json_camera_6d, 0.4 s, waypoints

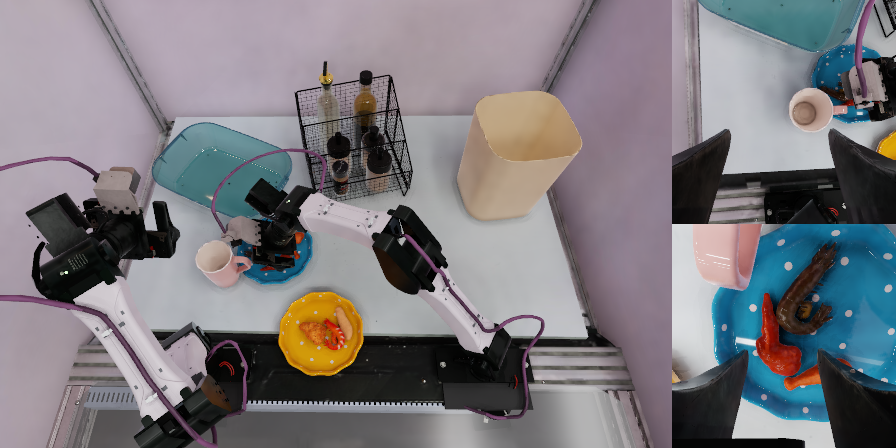R -145 80 1007, -46 50 73, -13 -85 51, 61. L -347 13 772, 10 -40 91, 100 5 -8, 86. Camera 943, -4 -52 -86
{"right": {"position": [-0.145, 0.080, 1.007], "rotation": [-0.880, -0.139, -0.455, -0.126, -0.853, 0.506], "gripper": 0.061}, "left": {"position": [-0.347, 0.013, 0.772], "rotation": [0.014, -0.915, -0.403, 0.995, 0.051, -0.083], "gripper": 0.086}}

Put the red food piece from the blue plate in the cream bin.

{"right": {"position": [-0.141, 0.096, 1.032], "rotation": [-0.887, -0.125, -0.444, -0.146, -0.838, 0.526], "gripper": 0.060}, "left": {"position": [-0.347, 0.013, 0.772], "rotation": [0.014, -0.915, -0.402, 0.995, 0.052, -0.084], "gripper": 0.086}}
